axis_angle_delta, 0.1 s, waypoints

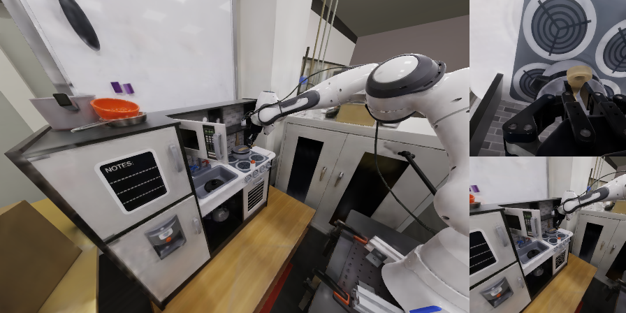R 777 -162 96, 29 7 -95, -31 95 -3, 19. Camera 227 451 464, 67 -57 -48, -67 -74 -4

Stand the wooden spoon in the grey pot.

position: 0.8 1.0 -2.0; rotation: 0.22 0.90 -0.38 3.6; gripper: 0.0
